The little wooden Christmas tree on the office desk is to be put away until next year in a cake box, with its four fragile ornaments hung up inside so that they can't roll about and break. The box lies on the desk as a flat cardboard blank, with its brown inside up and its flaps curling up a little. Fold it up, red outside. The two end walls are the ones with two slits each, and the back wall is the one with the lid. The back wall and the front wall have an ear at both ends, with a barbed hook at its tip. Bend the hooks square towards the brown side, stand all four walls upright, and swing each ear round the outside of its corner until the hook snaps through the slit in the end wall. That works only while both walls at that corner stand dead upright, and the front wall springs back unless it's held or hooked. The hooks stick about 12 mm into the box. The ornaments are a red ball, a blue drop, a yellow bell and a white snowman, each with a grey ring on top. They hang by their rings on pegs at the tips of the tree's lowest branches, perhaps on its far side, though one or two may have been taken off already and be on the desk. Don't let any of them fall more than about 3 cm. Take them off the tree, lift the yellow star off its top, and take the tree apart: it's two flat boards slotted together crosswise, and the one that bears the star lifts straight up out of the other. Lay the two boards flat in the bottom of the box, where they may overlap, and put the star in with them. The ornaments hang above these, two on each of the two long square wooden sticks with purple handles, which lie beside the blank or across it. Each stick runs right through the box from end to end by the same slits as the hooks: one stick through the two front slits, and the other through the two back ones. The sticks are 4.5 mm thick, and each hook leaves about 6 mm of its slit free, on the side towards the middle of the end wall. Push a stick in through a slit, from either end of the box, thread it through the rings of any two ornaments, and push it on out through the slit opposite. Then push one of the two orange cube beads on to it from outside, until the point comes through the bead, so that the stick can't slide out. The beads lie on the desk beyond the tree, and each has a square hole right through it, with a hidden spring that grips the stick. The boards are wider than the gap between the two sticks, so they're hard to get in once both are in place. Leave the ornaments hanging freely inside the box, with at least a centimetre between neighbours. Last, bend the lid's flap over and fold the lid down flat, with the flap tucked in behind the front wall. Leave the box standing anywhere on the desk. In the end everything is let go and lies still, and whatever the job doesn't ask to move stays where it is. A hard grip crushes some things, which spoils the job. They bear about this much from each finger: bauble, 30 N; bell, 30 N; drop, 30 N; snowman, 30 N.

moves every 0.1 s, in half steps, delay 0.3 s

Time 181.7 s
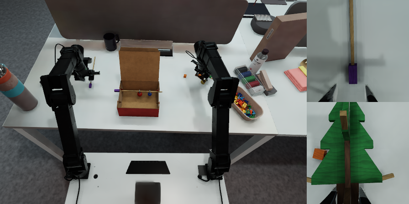C557 R580701428531593519564494423022 L412707420500598520600499504030

R501476507519498482490 L544472485513520487500
R499476508522498480490 L551464490517524486500
R504480502523500474490 L559468481516528485500
R501482504517500479490 L546472484513522487500
R492482503517488489490 L551466487514524486500
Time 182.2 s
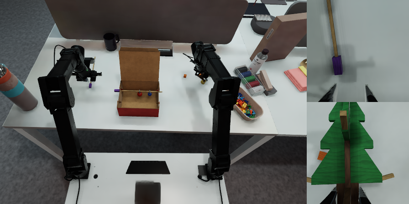C557 R579698427541587528564495424022 L419704416509596525600492494030

R491488489515476496490 L558466480516528485500
R492488496513480497490 L546470484513524487500
R482490499514474502490 L553468486516526485500
R473500485512466503490 L558468480516528482500
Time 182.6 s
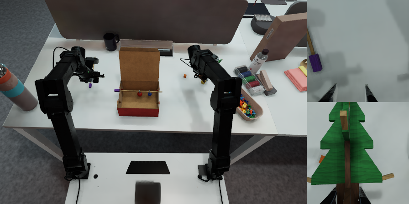C557 R579695425547579539568495427022 L428699412521593530597485479030

R477498490508472504490 L548470483512522486500
R475492497512472506490 L552466485514524486500
R472498487514466504490 L558466477516528485500
R477500490511472504490 L549470482514524486500
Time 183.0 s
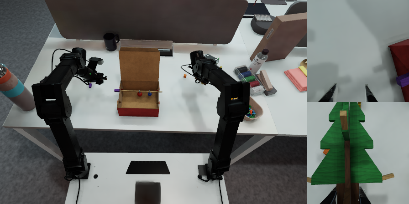C557 R576694422540576551579500438022 L437693409534588534591479464030

R475494494514470504490 L553468483515526483500
R472496487514466504490 L559466478516528482500
R478496492511472504490 L549470482513524484500
R475492494511470504490 L554466481516526485500
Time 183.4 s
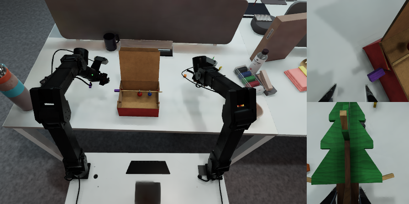C557 R573694418529573561588505452022 L444689406545583535584475451030

R472496487514464504490 L560464476516528482500
R476496489511472504490 L549468479513524484500
R475492491514470504490 L552466479515524483500
R470494485514464504490 L557466475516528482500
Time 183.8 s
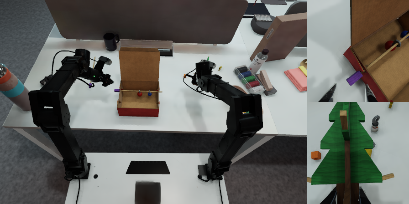C557 R569694414516570569595510469022 L454684402557575533573472437030

R474496490511472504490 L549468479514524486500
R473492491512470503490 L552464479516526485500
R472492484515464503490 L559462474516528482500
R476494489511470504490 L548468477513524484500
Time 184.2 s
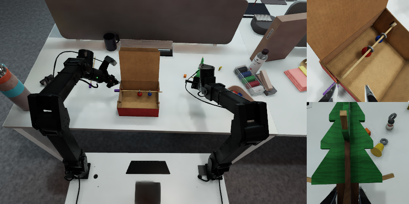C557 R566694410504567574598513484022 L461680399566568531563472427030

R473492488514470504490 L550466476515524483500
R468492482517464505490 L557464473516528482500
R474494487512470503490 L550466476513524484500
R472490487514468504490 L550464476515526483500
